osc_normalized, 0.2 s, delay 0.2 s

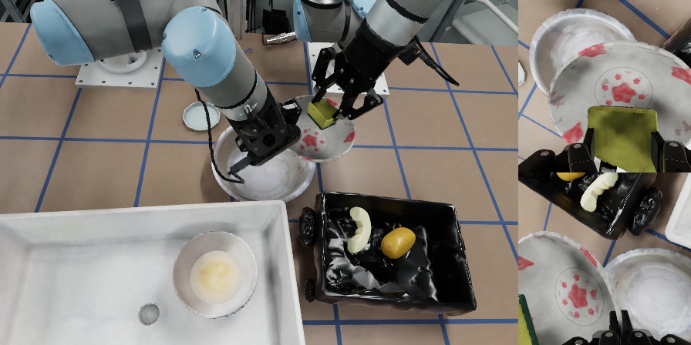R 494 96 272, -21 42 -88, 37 -80 -47, 6. L 456 173 320, 11 -34 -93, 80 59 -12, 47. Camera 870 18 798, -50 6 -86, 1 100 6

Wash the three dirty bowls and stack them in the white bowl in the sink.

[0.000, 0.000, 0.000, 0.000, 0.000, 0.000, 1.00, 0.022, -0.014, -0.059, 0.025, -0.006, 0.008, 0.84]
